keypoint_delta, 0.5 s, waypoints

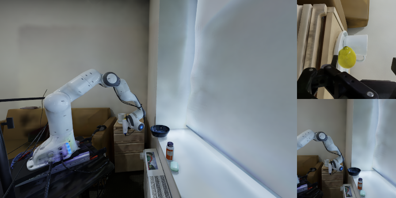R -263 417 1084, -60 15 79, -5 -99 15, 88. Camera 702, 0 13 99, 100 -2 0

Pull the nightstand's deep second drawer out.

R475683477613465565625463534
